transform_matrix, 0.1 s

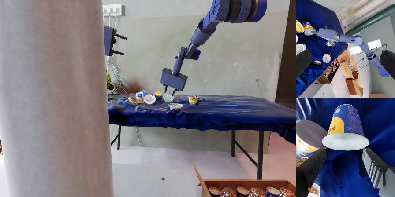R 608 -153 66, 51 22 -83, -15 -93 -34, 45. L 474 102 340, 24 -93 -27, -36 -34 87, 81. Camera -411 -202 217, 97 18 -18, 18 -98 0
right matrix: 0.848 -0.151 0.508 0.608 -0.299 -0.928 0.223 -0.153 0.438 -0.341 -0.832 0.066; gripper: 0.045
left matrix: 0.901 -0.359 0.244 0.474 0.116 -0.342 -0.933 0.102 0.418 0.868 -0.266 0.340; gripper: 0.081

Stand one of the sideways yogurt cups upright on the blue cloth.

right matrix: 0.847 -0.152 0.509 0.608 -0.300 -0.927 0.223 -0.153 0.438 -0.342 -0.831 0.066; gripper: 0.049
left matrix: 0.901 -0.359 0.244 0.474 0.116 -0.342 -0.932 0.102 0.419 0.868 -0.266 0.340; gripper: 0.082
